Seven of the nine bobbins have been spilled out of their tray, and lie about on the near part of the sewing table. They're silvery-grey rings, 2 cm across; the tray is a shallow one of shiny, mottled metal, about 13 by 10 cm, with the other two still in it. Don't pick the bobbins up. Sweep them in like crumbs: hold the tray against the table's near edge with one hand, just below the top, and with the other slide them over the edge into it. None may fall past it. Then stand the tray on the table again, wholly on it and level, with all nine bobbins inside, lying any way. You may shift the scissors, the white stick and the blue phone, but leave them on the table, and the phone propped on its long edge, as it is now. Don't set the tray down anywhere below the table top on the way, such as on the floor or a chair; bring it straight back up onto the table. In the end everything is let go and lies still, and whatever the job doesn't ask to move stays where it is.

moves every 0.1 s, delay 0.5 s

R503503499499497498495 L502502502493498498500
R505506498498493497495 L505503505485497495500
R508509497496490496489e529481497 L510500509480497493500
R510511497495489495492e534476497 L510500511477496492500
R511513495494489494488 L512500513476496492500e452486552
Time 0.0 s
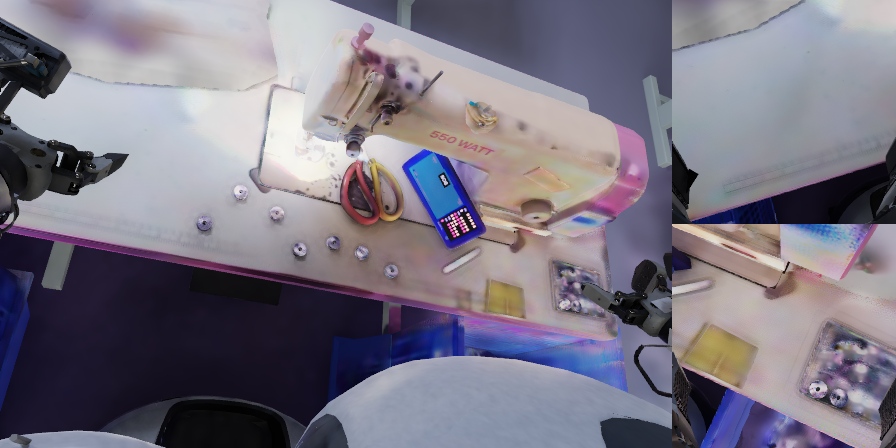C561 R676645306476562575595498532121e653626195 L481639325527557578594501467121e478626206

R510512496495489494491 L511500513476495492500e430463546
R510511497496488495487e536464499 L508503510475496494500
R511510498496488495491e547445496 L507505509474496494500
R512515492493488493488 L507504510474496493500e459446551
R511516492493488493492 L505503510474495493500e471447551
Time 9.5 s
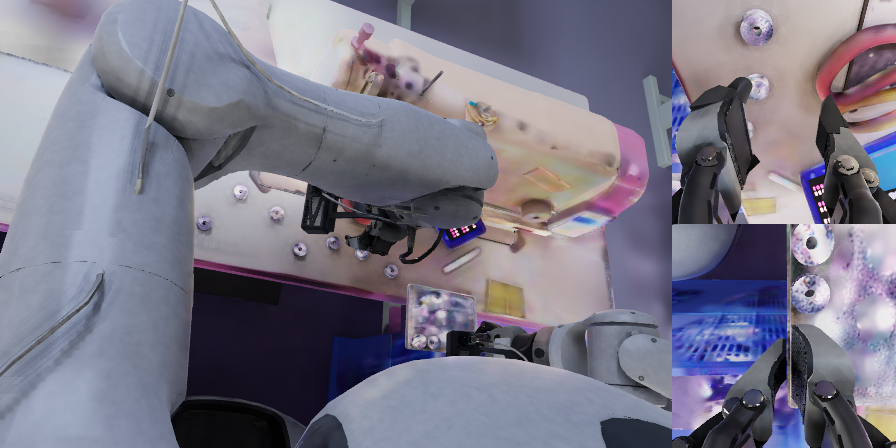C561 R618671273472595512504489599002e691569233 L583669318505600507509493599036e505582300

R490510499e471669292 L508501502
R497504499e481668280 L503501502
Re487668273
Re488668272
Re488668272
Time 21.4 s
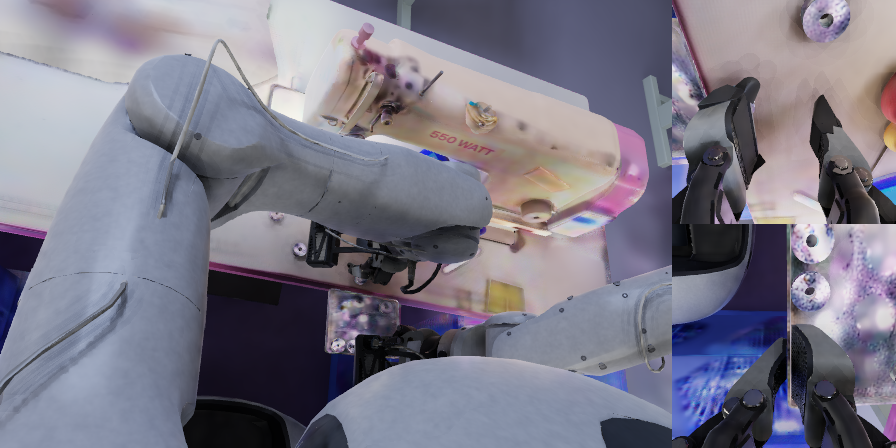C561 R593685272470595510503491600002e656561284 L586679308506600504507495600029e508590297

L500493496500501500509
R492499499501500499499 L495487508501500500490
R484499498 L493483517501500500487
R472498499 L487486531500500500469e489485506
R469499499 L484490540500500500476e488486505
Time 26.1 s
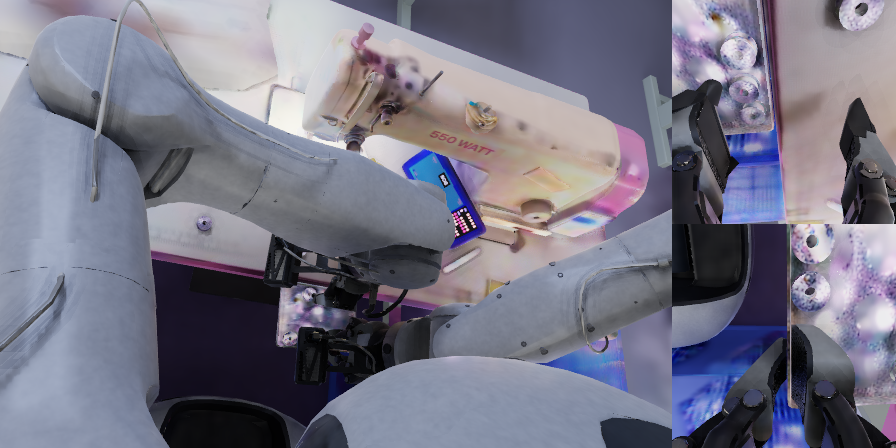C561 R573684274471595510503490599002e637563291 L572675301505600504510496599064e493587299

L491499519501497500494
L496500508
L498500503
hold
hold
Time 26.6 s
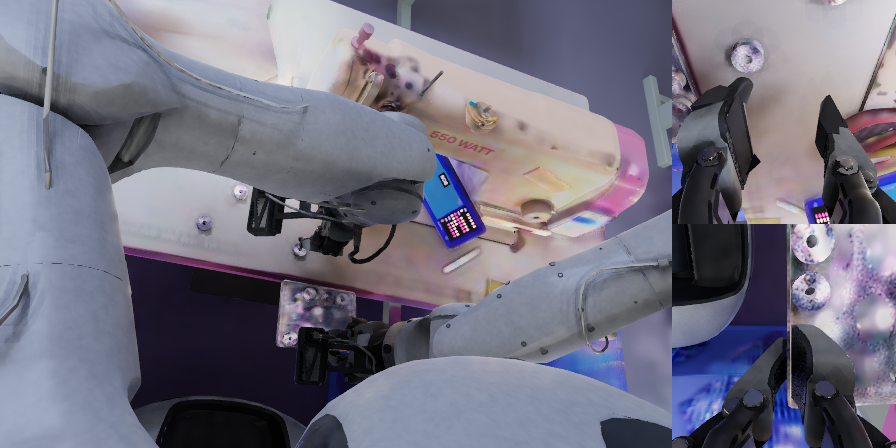C561 R573684274471595510503490599002e637563291 L564671317505600505505495600035e487582299

L498507500
L496515500
L493520500
Re488493502 L494519499
Re486492502 L496514499
L498510498
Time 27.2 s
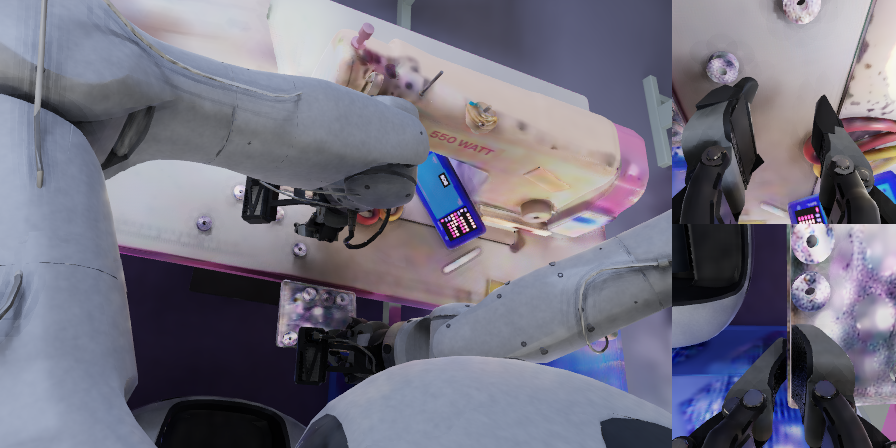C561 R573684274471595510503490599002e637563291 L562671320505600505503495600031e486582299

L499506491
L500504484e495508496
Re488494501 L499503478e494509495
Re486493501 L500502477
L500501476
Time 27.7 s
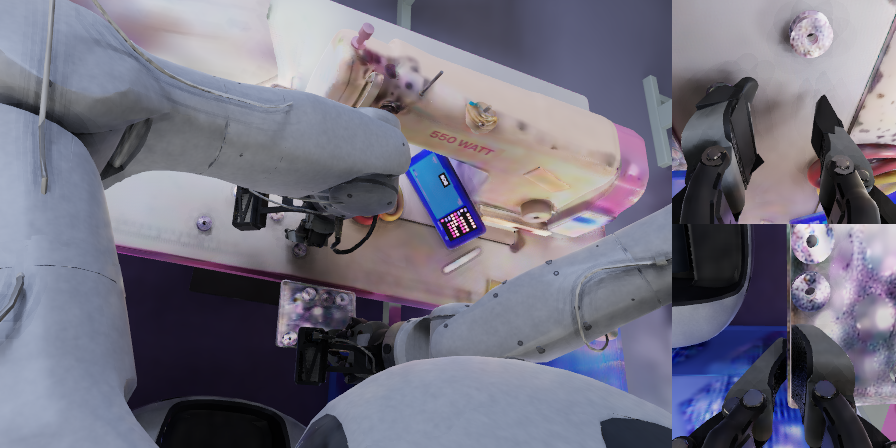C561 R573684274471595510503490599002e634561292 L560678320505600505502495600031e485585298

L499501476
L499502477500501500517
L499502478500501500517
Re488494500 L498503483500501500529
Re487494500 L499503488500501501521
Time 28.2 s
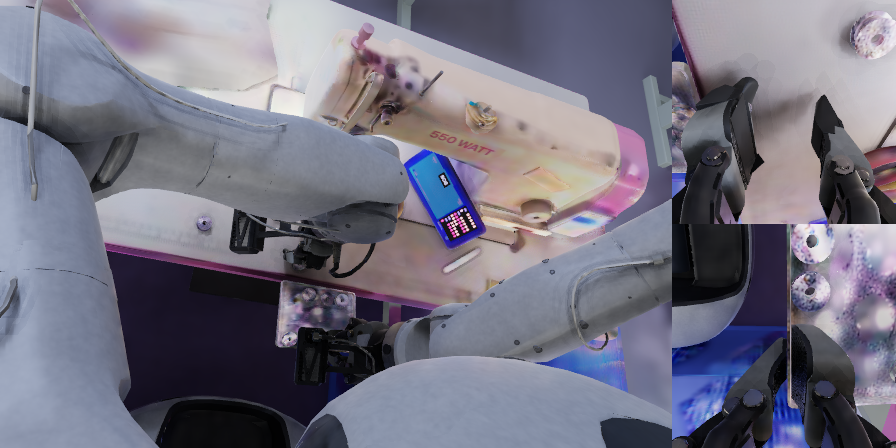C561 R573684274471595510503490599002e631560292 L560679311505600505502495600031e484587297

L499498494500500501519
L500493497500501500509
R492500500 L497486509501501500487e496485504
R483500499 L493481521501500500484e493480505
R473500500e477502501 L489485540501500500470
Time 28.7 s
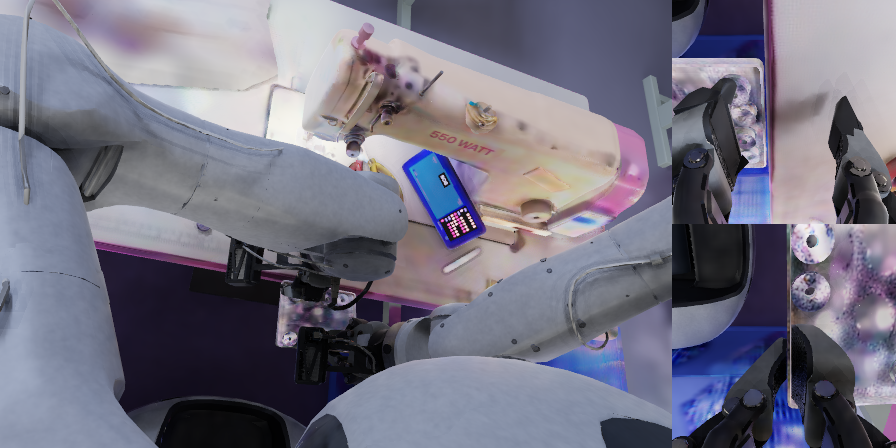C561 R573684274471595510503490599002e630559292 L560679302505600505503495600058e482588296

R469500500e473502501 L486492552500499500478
R467500501 L485496556501498500470
R467500500 L486497553501499500480
R467500500 L490498540500499500482e501504499
R468499500 L494498528500499500491e502506499
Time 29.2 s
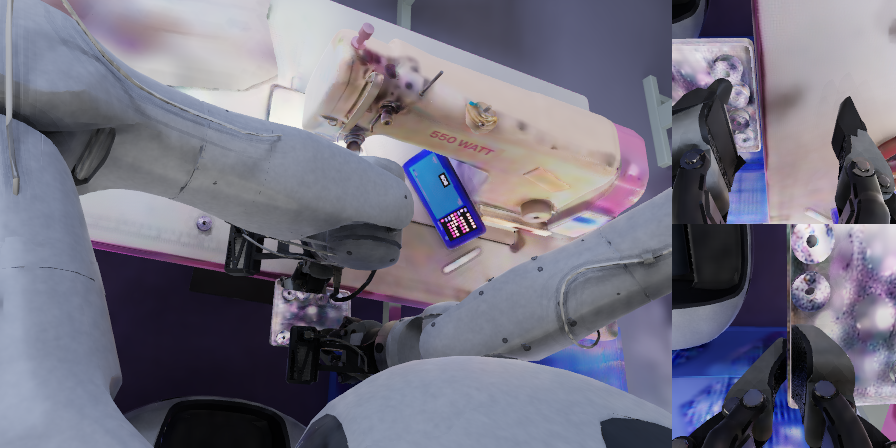C561 R570684274472595510503490599002e626559292 L558673306505600504504495600053e481584297

R474499501 L499501512501500500495
R479500501 L500501504
R488500500e487499498
R494500499e491498498
R498500500
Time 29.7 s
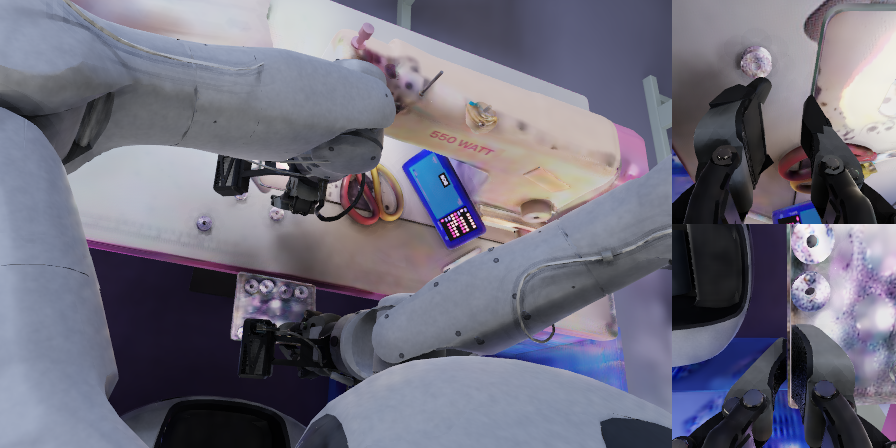C561 R554684276472595511503490599002e615561293 L553671330505600504503496600014e480581298

hold
hold
hold
hold
hold
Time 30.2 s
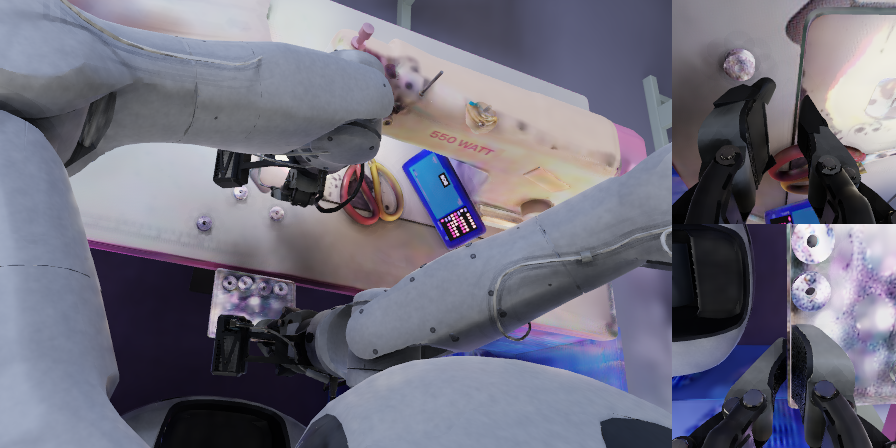C561 R549684276471595510503490599002e611562292 L552671331505600505503495600013e480582298

hold
hold
L496508501500498500500
L493515501500497500500
L492518500
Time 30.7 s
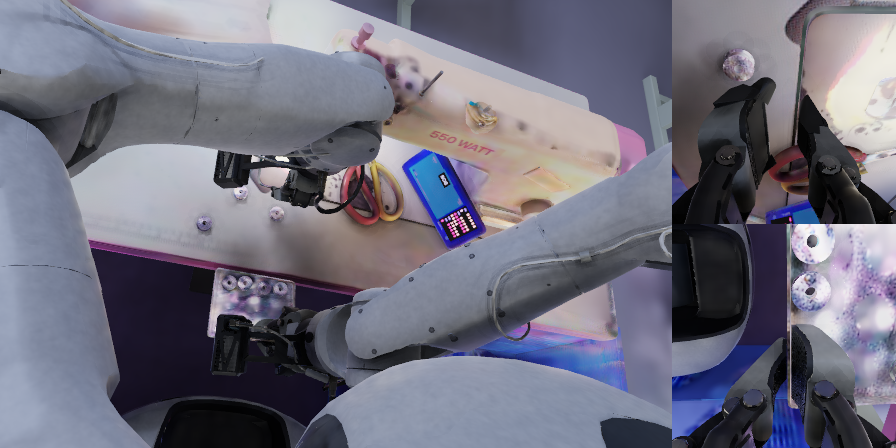C561 R548684276471595510503490599002e611562292 L553671331505600505503495600013e480582298

L493517500
L495513499
L498509498
L500504494499499500509
L499501490500499500509
L499500479500500500515
L498501472499500501510
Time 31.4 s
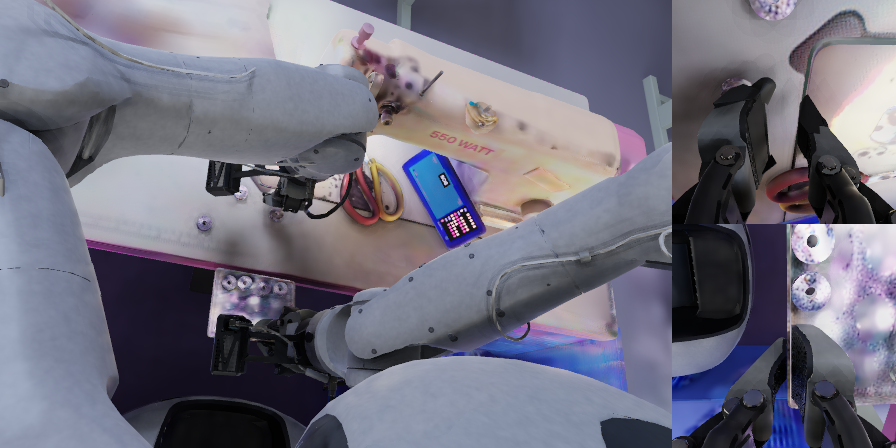C561 R548684276471595510503490599002e611562292 L551678331505600506501494600013e480585297

L499501466499500501506e488509492
L499500465e487510491
L500500463
L500500464
L499501470499501500519
